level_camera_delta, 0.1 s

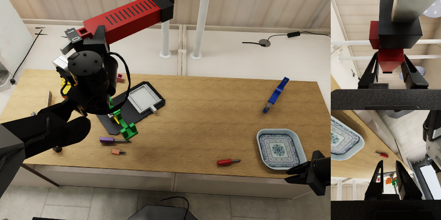R 343 610 167, -47 88 9, -55 -21 -80, 21. L -146 351 427, -6 -3 100, 1 -100 -3, 38. Camera 774, 0 85 53, 100 0 0

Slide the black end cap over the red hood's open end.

R500500500500500500501 L493516503499497500489
